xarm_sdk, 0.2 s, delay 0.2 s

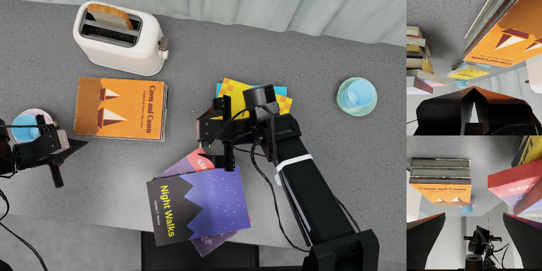R 386 -23 186, -2 75 -66, -100 -1 3, 83. L 370 264 187, 25 -78 -57, 95 32 -3, 0. Camera 310 -9 961, 10 -2 -99, -1 -100 2
right.set_servo_cartesian([385.9, -22.6, 186.2, 177.5, 48.7, -91.5])
right.set_gripper_position(845)
left.set_servo_cartesian([369.7, 263.8, 186.6, -176.7, 55.0, 111.5])
left.set_gripper_position(0)

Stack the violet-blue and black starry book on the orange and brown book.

right.set_servo_cartesian([307.9, -93.2, 201.1, 174.5, 50.7, -88.2])
right.set_gripper_position(850)
left.set_servo_cartesian([276.5, 191.2, 202.8, -179.0, 52.7, 107.6])
